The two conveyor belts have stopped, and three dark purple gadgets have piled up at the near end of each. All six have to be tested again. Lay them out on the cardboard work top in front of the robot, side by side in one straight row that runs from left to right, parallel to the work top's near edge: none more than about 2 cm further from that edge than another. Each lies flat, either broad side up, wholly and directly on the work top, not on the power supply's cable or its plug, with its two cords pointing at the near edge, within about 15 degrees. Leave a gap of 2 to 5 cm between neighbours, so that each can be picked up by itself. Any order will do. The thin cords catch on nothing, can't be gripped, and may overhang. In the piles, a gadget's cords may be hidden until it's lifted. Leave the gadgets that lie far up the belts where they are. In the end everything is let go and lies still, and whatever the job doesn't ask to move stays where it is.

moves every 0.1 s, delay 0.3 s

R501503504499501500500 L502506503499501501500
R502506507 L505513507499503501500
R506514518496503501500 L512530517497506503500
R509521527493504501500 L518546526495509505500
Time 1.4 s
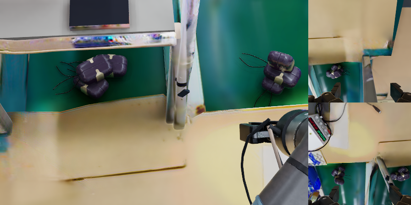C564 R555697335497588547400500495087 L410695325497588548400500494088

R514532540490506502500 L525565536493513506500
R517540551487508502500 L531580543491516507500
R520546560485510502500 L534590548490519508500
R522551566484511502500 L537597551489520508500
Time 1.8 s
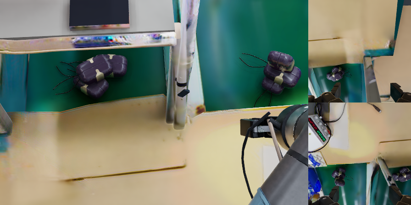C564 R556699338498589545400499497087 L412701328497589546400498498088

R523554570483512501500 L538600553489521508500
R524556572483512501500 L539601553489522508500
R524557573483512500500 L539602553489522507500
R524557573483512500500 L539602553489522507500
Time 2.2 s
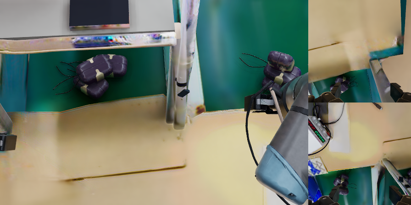C564 R561710351499594534400497505087 L420721340498592540401492513088

R524557573483512500500 L539602553489522506500
R524557573483512499500 L539602553488522506500
R524557573483513499500 L539601554488522505500
R524558572482513498500 L539599556489522505500
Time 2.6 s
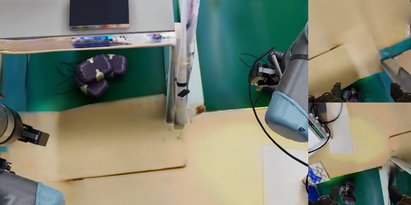C564 R567723368501598520401497516087 L430745353498595531406488531088

R524558572482513498500 L538589563489523504500
R524558572483513498500 L537580569489523503500
R524558572483513497500 L534561582489523503500
R524558572483513497500 L532546593489523502500
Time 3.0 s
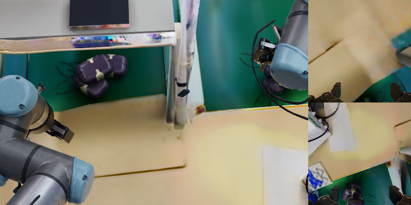C564 R573736385502600506403501526087 L439769366498597522414488549088

R524558572483512496500 L529532602489523502500
R523558571483512496500 L527523609489523501500
R522557565484511496500 L525520608490522501500
R520557558486510496500 L523519606490521501500
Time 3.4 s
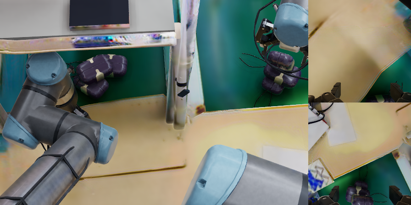C564 R580750403504599491407507536087 L448785384499599513425490565088

R517551545488508496500 L519523590492518500500
R513546535491507497500 L515526575493515500500
R509536522493505498500 L510526552495510500500
R506527513496503499500 L506525533497507500500
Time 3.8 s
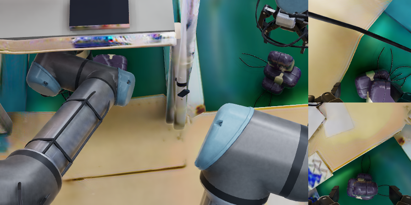C564 R585763419506597477411515543087 L455790410500600505438496579088

R503518506498502499500 L503518519498504500500
R502511503 L502512510
R501506501 L501507505
R500503501 L500504502
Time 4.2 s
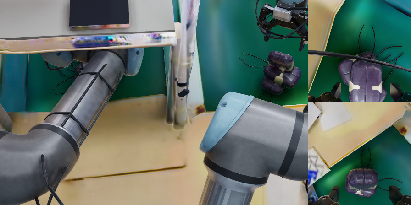C564 R588772425506595471413520546087 L458795424500600500447500585088

R500502500 L500503501
R500502500
hold
hold
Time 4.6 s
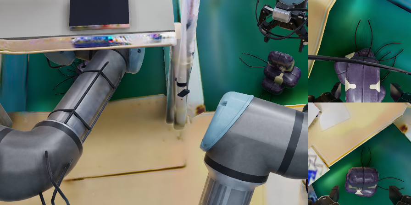C564 R588774426506595471414520547087 L458798426500600500448500585088

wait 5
R500502499 L500500500
R500504499 L500501499
R501511497 L501504499500501500500
R501517495 L501507498500502500500
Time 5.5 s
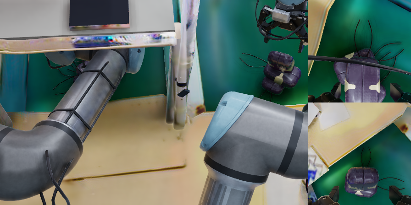C564 R588775425506595470414520547087 L458798426500600500448500585088

R502522493500501500500 L502511498500503500500
R503524492 L503514498500504500500
R503525491 L503516498500504500500
R503526491500502500500 L503517498500503500500
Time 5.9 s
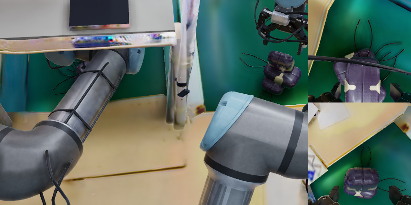C564 R588778425506595470414520546087 L458799426500600500448500586088

R503524492 L503516498
R503521493 L502514498
R502517494 L502513499
R502514496 L502511499
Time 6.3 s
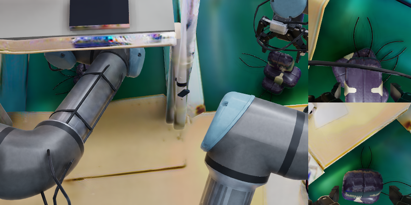C564 R589784423506595470414520547087 L459802426500600500451500587088

R501508497500500500462 L501508499500501500462
R501503499500500500462 L501506499500501500462
R501500499500500500462 L501503499500501500462
R501498500 L501502499
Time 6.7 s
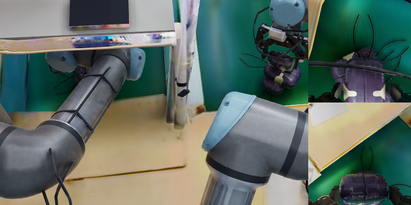C564 R589789421506595469415521548087 L459804426500600500451500587088

R501498500500500500471 L501501499499500500477
R501497500501500500485 L501500499499500500485
R500494500501500500485 L501497499499500500485
R500491500501500500485 L501494499499500500485
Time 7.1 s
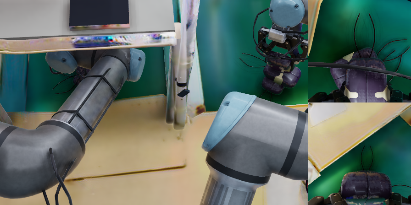C564 R589790421506595469415521548065 L459805426500600500451500587065

R499484497 L500485496
R497476494 L500477492
R493473486 L498472484
R490472479 L496471476
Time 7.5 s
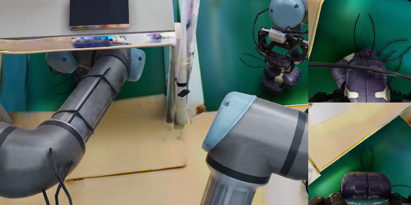C564 R589789421506595470415520548065 L459805425500600499451500587065

R489477477 L496477475
R489482477 L496482476
R492488484 L498487483
R495492489 L499491489
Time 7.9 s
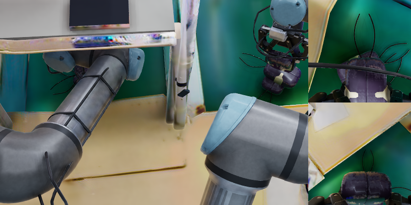C564 R588784418506595470415520548065 L458800422500600499452501587065

R497494494 L500494495
R498496497 L500496498
R499496499 L500497500
R499497500 L500498501
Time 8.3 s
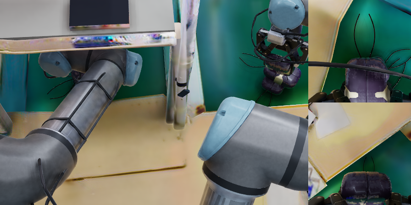C564 R586781414506595470415520548065 L457797417500600499452501587065

R500497500
R500498501
hold
hold
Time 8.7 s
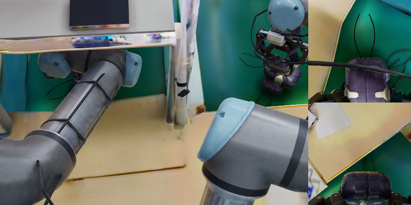C564 R585781413506595470415520548065 L457796417500600499451501587065

hold
hold
hold
L500502499
